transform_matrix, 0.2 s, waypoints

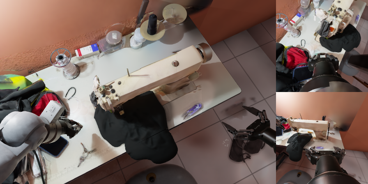R 298 -344 173, 77 21 -60, 26 -97 -1, 102. L 469 217 110, 15 -23 -96, -80 -59 1, 28. Camera 271 37 878, 30 -11 -95, -34 -94 0
right matrix: 0.582 0.259 0.771 0.298 0.149 -0.966 0.212 -0.344 0.799 -0.009 -0.601 0.173; gripper: 0.102
left matrix: 0.574 -0.805 0.153 0.469 -0.771 -0.593 -0.230 0.217 0.276 0.014 -0.961 0.110; gripper: 0.028

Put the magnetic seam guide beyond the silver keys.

left matrix: 0.581 -0.800 0.148 0.464 -0.771 -0.599 -0.215 0.217 0.261 0.011 -0.965 0.075; gripper: 0.000
